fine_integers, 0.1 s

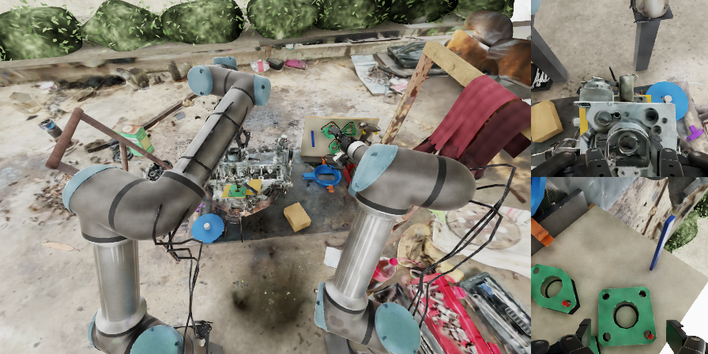R 756 -354 220, 93 15 -32, 16 64 75, 79. L 569 104 320, -39 2 -92, 14 99 -4, 45. Camera -43 26 924, 63 -4 -77, -8 -100 -2
75557,-35391,22005,7319,18273,7192,7876,56862,10380,31998,-2074,-27291,86,4488

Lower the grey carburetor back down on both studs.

75547,-35367,22021,7320,18274,7193,7842,56735,10359,31810,-2070,-27296,87,438
